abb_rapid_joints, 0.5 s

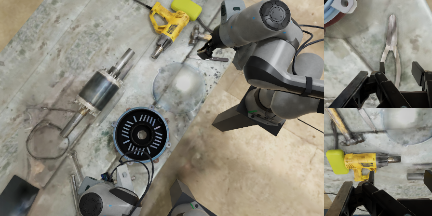R joints 3 -55 8 -160 2 125 11, 350 -277 332, 35 -3 -94, 5 100 -1, 78. L joints 29 -21 -27 -164 -13 145 -40, 343 369 110, -1 3 -100, -81 58 3, 48. Camera 279 108 1130, 9 -13 -99, -82 -57 0
T_ROB_R: MoveAbsJ [3.0,-55.3,7.8,-159.9,1.7,125.2,10.8], vmax, fine, tool0;
T_ROB_R: g_MoveTo 78.1;
T_ROB_L: MoveAbsJ [29.2,-21.1,-26.9,-164.5,-12.6,144.9,-40.2], vmax, fine, tool0;
T_ROB_L: g_MoveTo 48.2;

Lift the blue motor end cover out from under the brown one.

T_ROB_R: MoveAbsJ [5.5,-47.7,14.5,-157.1,6.2,126.3,18.9], vmax, fine, tool0;
T_ROB_R: g_MoveTo 72.6;
T_ROB_L: MoveAbsJ [21.9,-30.8,-22.8,-160.5,-14.9,131.5,-27.5], vmax, fine, tool0;
T_ROB_L: g_MoveTo 48.5;
